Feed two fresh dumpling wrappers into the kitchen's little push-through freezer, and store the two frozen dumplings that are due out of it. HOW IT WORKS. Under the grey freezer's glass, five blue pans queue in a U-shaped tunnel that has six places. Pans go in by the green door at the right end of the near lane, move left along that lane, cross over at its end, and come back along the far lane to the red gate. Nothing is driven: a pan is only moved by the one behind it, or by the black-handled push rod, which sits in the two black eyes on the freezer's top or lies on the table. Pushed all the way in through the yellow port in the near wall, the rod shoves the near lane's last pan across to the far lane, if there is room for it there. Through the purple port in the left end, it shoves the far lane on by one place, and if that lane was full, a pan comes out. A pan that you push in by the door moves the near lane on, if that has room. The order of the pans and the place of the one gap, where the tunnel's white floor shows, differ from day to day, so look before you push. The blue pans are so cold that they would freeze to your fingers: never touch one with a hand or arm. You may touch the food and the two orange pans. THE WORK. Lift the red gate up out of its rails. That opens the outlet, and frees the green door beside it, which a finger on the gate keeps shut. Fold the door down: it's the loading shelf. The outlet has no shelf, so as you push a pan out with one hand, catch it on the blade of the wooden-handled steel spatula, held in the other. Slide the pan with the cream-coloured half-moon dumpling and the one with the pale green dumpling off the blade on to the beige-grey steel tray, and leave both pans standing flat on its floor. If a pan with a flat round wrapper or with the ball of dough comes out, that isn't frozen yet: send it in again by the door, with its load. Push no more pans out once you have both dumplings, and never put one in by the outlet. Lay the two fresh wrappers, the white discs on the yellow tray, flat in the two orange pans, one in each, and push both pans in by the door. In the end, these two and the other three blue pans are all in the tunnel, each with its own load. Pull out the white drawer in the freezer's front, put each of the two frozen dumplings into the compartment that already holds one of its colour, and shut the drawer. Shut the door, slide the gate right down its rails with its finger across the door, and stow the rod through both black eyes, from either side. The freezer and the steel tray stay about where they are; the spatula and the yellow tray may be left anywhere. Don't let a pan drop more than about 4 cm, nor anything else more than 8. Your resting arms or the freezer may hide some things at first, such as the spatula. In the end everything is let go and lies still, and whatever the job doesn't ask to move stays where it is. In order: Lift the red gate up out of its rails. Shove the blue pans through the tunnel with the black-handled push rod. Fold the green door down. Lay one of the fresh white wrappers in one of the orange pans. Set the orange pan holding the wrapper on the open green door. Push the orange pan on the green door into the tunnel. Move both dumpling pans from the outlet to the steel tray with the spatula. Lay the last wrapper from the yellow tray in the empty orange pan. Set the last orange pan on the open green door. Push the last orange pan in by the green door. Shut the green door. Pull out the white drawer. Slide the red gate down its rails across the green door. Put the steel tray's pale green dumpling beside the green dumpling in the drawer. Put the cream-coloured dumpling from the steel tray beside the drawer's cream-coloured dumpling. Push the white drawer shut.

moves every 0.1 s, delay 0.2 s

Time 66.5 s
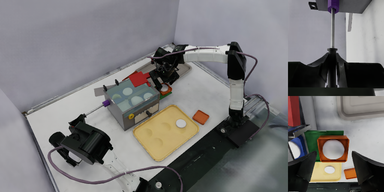C550 R530696434478592531581500559086 L428700385536503593506600494018

R506475506494504529500
R500471506495504533500
R496471505495503535500
R494471504495502535500
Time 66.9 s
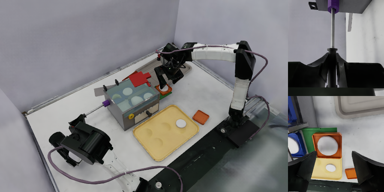C550 R535695436467591526583514555086 L428700385536503593506600494018

R493472505496501535500
R494471505496501535500
R494470505497501535500
R495469505498500533460
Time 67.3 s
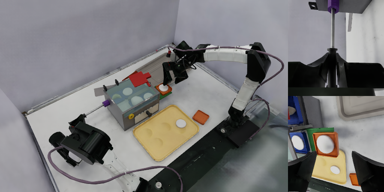C550 R539693438448582523580537548086 L428700385536503593506600494018

R495470505499499530460
R498473507502496524460
R502477508505495519460
R505485508505494514460
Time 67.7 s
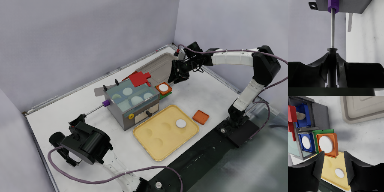C550 R541692440432571521572556542046 L428700385536503593506600494018

R507492507505494510472
R502499504504496508494
R497505501503499506500
R494504498503499505500
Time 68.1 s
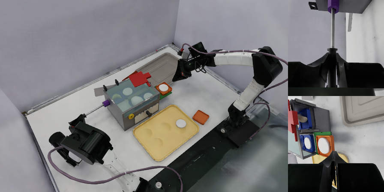C550 R544692444427565521567562541000 L428700385536503593506600494018

R492504498503499505500
R490502498503499505500
R490502498504500506500
R491501498503500505500
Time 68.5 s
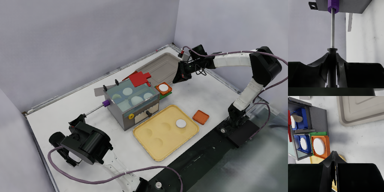C550 R544696444427565521567562541000 L428700385536503593506600494018

R492500499503500505500
R491498500503500505500
R492498499503499505500
R494494497503498505500
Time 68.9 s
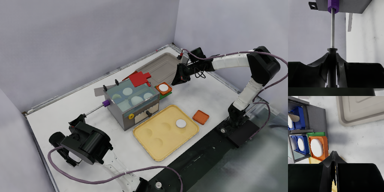C550 R543699443427565521567562541000 L428700385536503593506600494018

R495489497503497505500
R496487498503497505500
R496487498503497505500
R495487497503497505500
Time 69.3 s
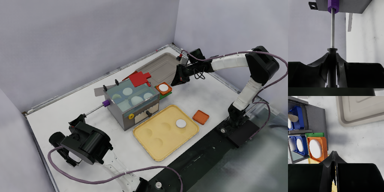C550 R543701443427565521567562541000 L428700385536503593506600494018

R495487497503497505500
R496487497503497505500
R495487498503497505500
R495487497503497505500
R495487497503497505500
R495487497503497505500
R495487497503497505500
R496487498503498505500
R496488498503498505500
R496488498503498505500
R497490498503498504500
R497491497502498504500
R498492497502498503500
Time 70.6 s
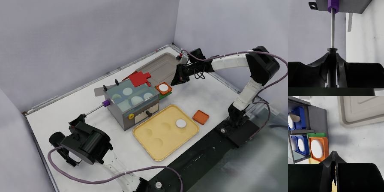C550 R542700443426563521566563542000 L428700385536503593506600494018

R498492497502498503500
R498492497502498503500
R498492497502498503500
R498492497502498503500
R498492498502498503500
R498492498502498503500
R498493498502499503500
R498494498502499502500
R499495499502499502500
R499495499
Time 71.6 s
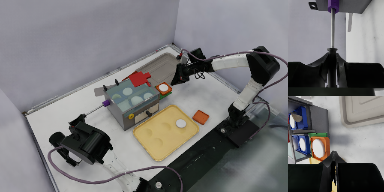C550 R542699443425562521564564543000 L428700385536503593506600494018

R499495499
R499495499
R499495499
R499495499
R499495499
R500496499
R500498500
hold
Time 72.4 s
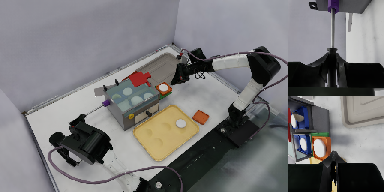C550 R542698442424561521564564543000 L428699385536503593506600494018

hold
R497501495500498500500
R494501490500496500500
R490501483500494500500
R489501481500493500500
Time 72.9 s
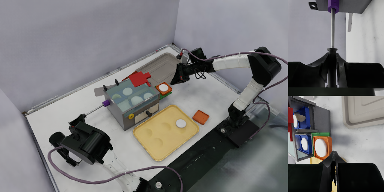C550 R541697442423561521563564544000 L428699385536503593506600494018

R492501486500495500500
R493501488500496500500
R495501490500497500500
R494501490500496500500
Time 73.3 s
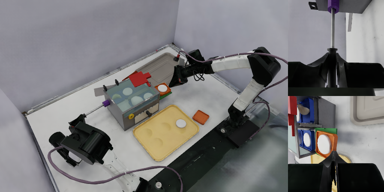C550 R538697437422561516560564548000 L428699385536503593506600494018

R495501490500497500500
R497501494
R497501494500498500500
R496501494500498500500
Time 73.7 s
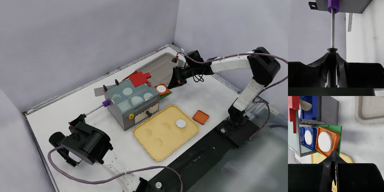C550 R536697434421560513558564550000 L428699385536503593506600494018

R497500494
R498501497
R500501501
R501501502
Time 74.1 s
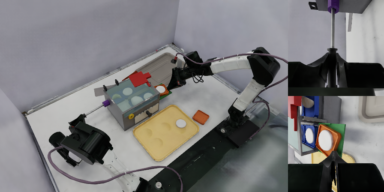C550 R536697432421560512557564552000 L428699385536503593506600494018

hold
R501501502
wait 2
R501493501
R501485500
R503480506499503499500
R505475512499507499500
R506483522500510499500
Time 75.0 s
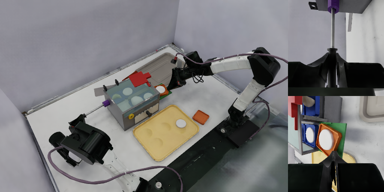C550 R536697431421561511557564552000 L428699385536503593506600494018

R507495527500512499500
R507504526499512499500
R505509522498511499500
R502513518498510499500
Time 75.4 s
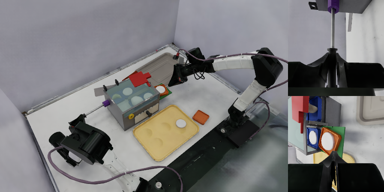C550 R537693435421560516559564549000 L428699385536503593506600494018

R501517514498509498500
R501518509498507498500
R500516506498505498500
R498514503499504498500
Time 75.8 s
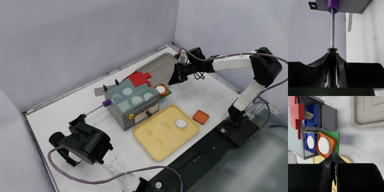C550 R538694439422559520561565546000 L428699385536503593506600494018

R497512503499503498500
R499509502499503498500
R500505501498502498500
R501505501
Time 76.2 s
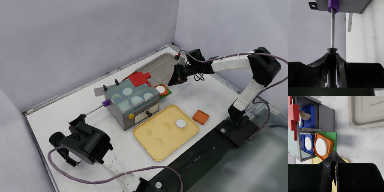C550 R538696439422559521561564546000 L428699385536503593506600494018

R501505501
R501505501
R500505501
R501505501
R501505501
R501505501
R501505501
R500505501
R500505501
R501504501
R500502501
R500502501
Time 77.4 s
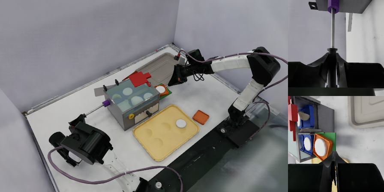C550 R537697439422560521562564545000 L428699385536503593506600494018

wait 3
R500502501
R498501496499499499500
R495500491500497500500
R495499492
R494498491501497500500
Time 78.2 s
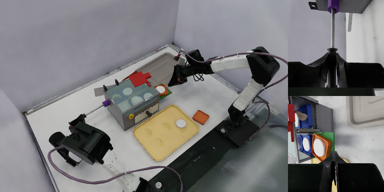C550 R538698439423561521563564544000 L428699385536503593506600494018

R494498492501497500500
R494498491501497501500
R494498492500497501500
R495498493
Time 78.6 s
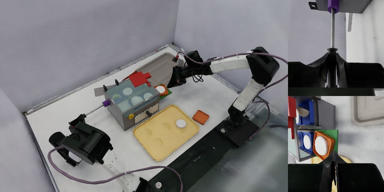C550 R536698436423561518561564546000 L428699385536503593506600494018

R495498493500497501500
R496498495
R498498499501499501500
R499498500
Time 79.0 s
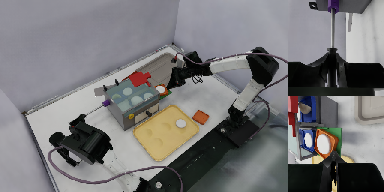C550 R535698434422561516560564548000 L428699385536503593506600494018

R499498500
R499498500
R499498500
R499498500
R499498500
R499498500
R499498500
R499498500
R499498500
R499498500
R499498500
R499498500
R496503503500503500500
R493507505500506500500
R487508506500508501500
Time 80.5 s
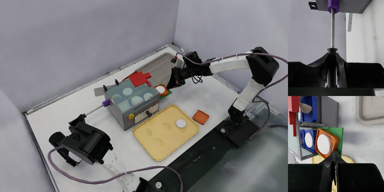C550 R534698434422561516560564548000 L428699385536503593506600494018

R483509506500509501500
R480507500499507500500
R477504494499505500500
R476501489499504500500
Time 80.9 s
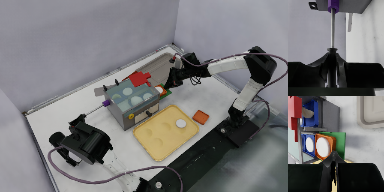C550 R530699434422559521561564546000 L428699385536503593506600494018

R474499488499503501500
R474500489498503500500
R476500491498503500500
R481500495498503500500
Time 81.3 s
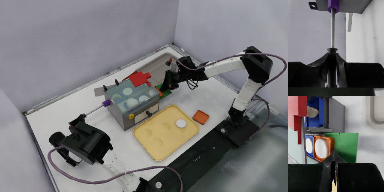C550 R524699430422559522561564546000 L428699385536503593506600494018

R485501495498503499500
R488502496498503498500
R488503496498503497500
R491503496498502497500
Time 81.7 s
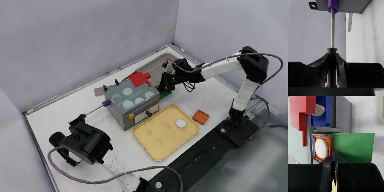C550 R519699426422559521561565545000 L428699385536503593506600494018

R492503497498502497500
R493503497498502497500
R493503497498502497500
R495501497499500498500
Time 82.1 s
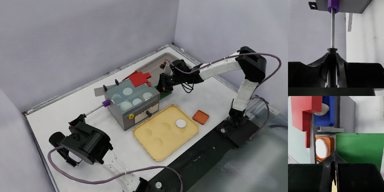C550 R517699424422559522562565545000 L428699385536503593506600494018

R496500497
R496500497
R496500497
R496501497
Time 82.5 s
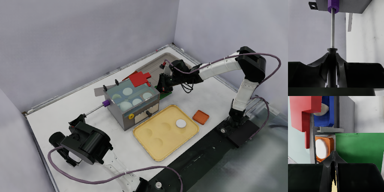C550 R516700424423560523563564544000 L428699385536503593506600494018

R496501497
R496501497
R496501497
R496501497
R496500497
R496501497
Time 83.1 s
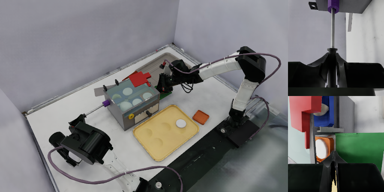C550 R516700424424560523564564544000 L428699385536503593506600494018

R496500498
R496500498
R496500498
R496500498
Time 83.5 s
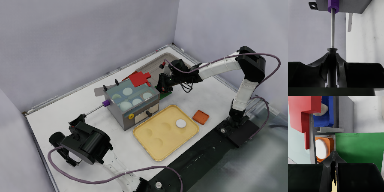C550 R516700424424561523564563544000 L428699385536503593506600494018

R505501499499497500500
R513502501499496499500
R525499509499496499500
R537496517499496499500
R539496517499497499500
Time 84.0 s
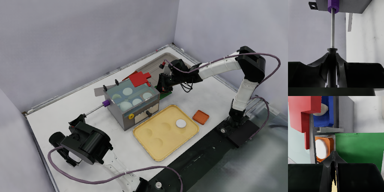C550 R517700424424561522564563544000 L428699385536503593506600494018

R538484527498497501540
R531473532497494504540
R520466540491491506540
R509457549488490509523
